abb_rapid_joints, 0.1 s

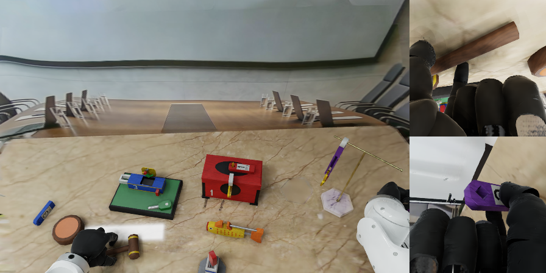R joints -98 -60 91 -98 -132 -21 45, 388 -530 118, -22 -65 -73, -95 33 0, 9, tips 14 -135 183, 14 -155 183, -3 -130 114, 11 -124 105, 25 -126 96. L joints 111 -47 -76 -99 60 5 0, 375 286 10, 8 -37 -93, 98 20 0, 37, tips -22 132 204, -18 170 191, -25 138 99, -4 131 97, 12 130 94. Camera 33 23 810, 70 -2 -71, -5 -100 -2
T_ROB_R: MoveAbsJ [-98.2,-60.2,91.4,-98.4,-131.6,-21.5,45.4], vmax, fine, tool0;
T_ROB_R: g_MoveTo 9.1;
T_ROB_R: Set_thumb [14.3,-135.4,182.9];
T_ROB_R: Set_index [14.1,-154.7,182.9];
T_ROB_R: Set_middle [-3.4,-130.1,113.9];
T_ROB_R: Set_ring [11.1,-123.6,105.0];
T_ROB_R: Set_little [24.9,-126.4,96.3];
T_ROB_L: MoveAbsJ [110.8,-46.8,-76.4,-98.5,59.8,4.8,-0.1], vmax, fine, tool0;
T_ROB_L: g_MoveTo 36.5;
T_ROB_L: Set_thumb [-21.5,132.0,203.7];
T_ROB_L: Set_index [-17.8,170.0,190.7];
T_ROB_L: Set_middle [-24.7,138.2,98.8];
T_ROB_L: Set_ring [-3.8,130.6,97.4];
T_ROB_L: Set_little [11.7,129.6,93.7];

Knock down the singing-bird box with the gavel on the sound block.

T_ROB_R: MoveAbsJ [-111.0,-50.5,97.7,-109.0,-128.2,-23.9,31.9], vmax, fine, tool0;
T_ROB_R: g_MoveTo 0.0;
T_ROB_R: Set_thumb [14.3,-135.3,182.9];
T_ROB_R: Set_index [14.1,-154.8,182.9];
T_ROB_L: Set_thumb [-21.5,131.9,203.7];
